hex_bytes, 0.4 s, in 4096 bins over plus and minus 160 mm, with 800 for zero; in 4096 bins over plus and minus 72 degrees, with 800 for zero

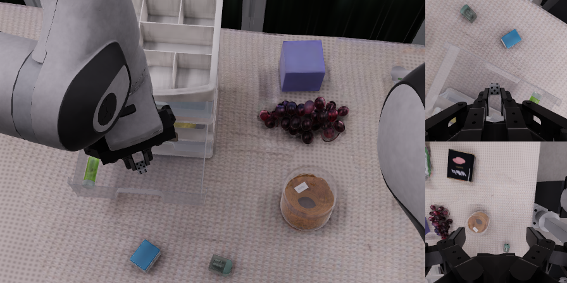R 234 516 215, -1 100 1, -12 1 -99, 85. L -110 674 320, 4 99 -9, -92 0 -40, 14. Camera 826, 0 89 46, 100 0 0

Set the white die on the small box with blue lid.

800800800800800800004B2096B8AA800800800FFF
